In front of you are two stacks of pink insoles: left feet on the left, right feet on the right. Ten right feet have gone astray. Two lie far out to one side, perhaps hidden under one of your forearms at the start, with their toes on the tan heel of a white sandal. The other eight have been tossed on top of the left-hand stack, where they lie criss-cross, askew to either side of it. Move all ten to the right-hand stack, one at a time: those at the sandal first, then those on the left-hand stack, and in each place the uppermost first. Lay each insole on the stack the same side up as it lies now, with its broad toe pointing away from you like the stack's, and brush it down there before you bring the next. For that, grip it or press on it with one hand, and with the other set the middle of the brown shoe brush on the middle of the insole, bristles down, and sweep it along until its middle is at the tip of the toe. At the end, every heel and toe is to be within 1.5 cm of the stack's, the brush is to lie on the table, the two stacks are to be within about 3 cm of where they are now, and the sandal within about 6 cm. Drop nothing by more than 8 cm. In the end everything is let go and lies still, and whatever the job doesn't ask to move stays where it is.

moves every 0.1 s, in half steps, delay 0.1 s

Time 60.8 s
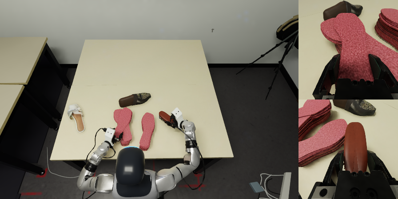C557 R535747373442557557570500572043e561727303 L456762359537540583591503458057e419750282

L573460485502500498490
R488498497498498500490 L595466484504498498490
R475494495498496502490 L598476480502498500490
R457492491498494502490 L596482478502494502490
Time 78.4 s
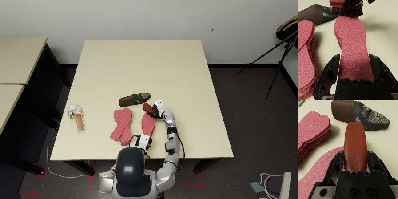C557 R509754391441558556572508569043e539726321 L501760349522543588596508473058e458761296

R558432449512492501490 L498488504502504500500
R563442440514488502490 L499478508506506499492
R567452437514488502490 L480466519508510497491e485496512
R563448442517488504490 L461464529510512497494e466494516
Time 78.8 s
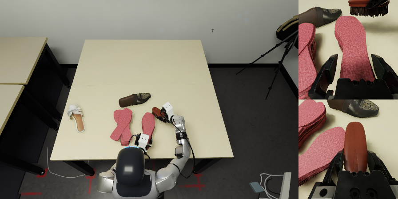C557 R525751381446563556574504567043e552727313 L500758350524542588595508471064e456761297

R543452454517486506490 L429470531512514497511
R528452468517488506490 L411478529511518495511
R505450489517490506490 L402484522509518493507
R494456501515492506490 L406482522507518489500
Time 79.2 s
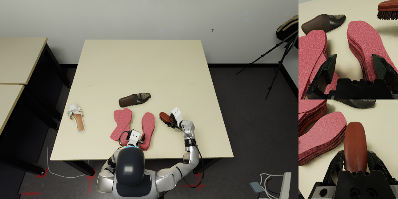C557 R536750373445563555572502569043e560726305 L487755355531538587592509463071e443759297

R485460506515492506490 L406486520505514489500
R487462508513494506490 L400488520503510492500
R489464507513494506490 L394496521499504494500
R489464507513494506490 L390498522500500496500
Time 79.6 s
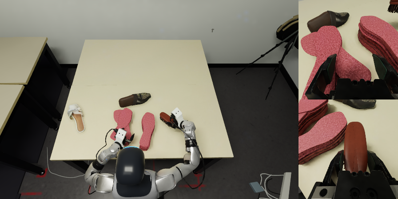C557 R536749372444562555571502570043e561726304 L471757357542538583588505453072e425753289

R491472505511494505490 L406500520498496496500
R494482503506498503490 L421498516498494498500
R496490500 L451492514
R498494500 L469492510
